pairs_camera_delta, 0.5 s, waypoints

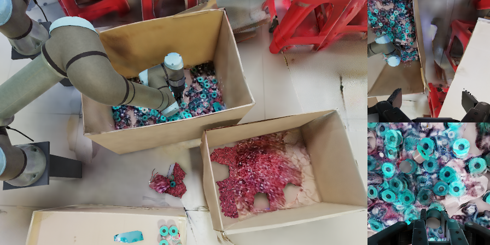R -19 -124 1277, 8 42 90, 29 -88 38, 24. L -280 -553 637, 48 18 86, -9 -96 25, 88. Camera 1304, 0 -25 -97

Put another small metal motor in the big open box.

R: position x=-1 y=+0 z=+2 rotation rx=+0.0 ry=-0.2 rz=+0.0 grip=-20
